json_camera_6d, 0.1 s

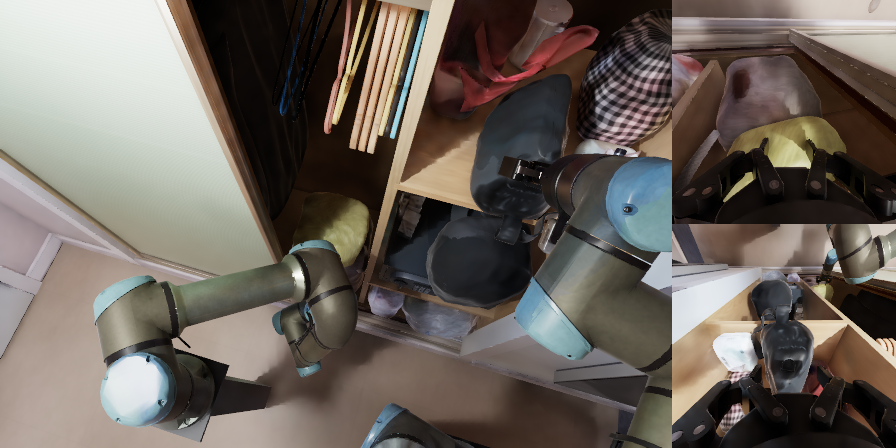R 313 -72 647, 14 -19 97, -96 -27 9, 87. L -53 151 1599, 1 -39 92, -93 -34 -13, 62. Camera 2010, 0 -38 -93
{"right": {"position": [0.313, -0.072, 0.647], "rotation": [-0.247, 0.943, 0.222, -0.958, -0.272, 0.088], "gripper": 0.087}, "left": {"position": [-0.053, 0.151, 1.599], "rotation": [-0.367, 0.855, 0.367, -0.930, -0.343, -0.130], "gripper": 0.062}}

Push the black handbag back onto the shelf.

{"right": {"position": [0.300, -0.022, 0.651], "rotation": [-0.220, 0.923, 0.316, -0.959, -0.264, 0.103], "gripper": 0.078}, "left": {"position": [-0.054, 0.151, 1.600], "rotation": [-0.367, 0.855, 0.367, -0.930, -0.344, -0.130], "gripper": 0.062}}
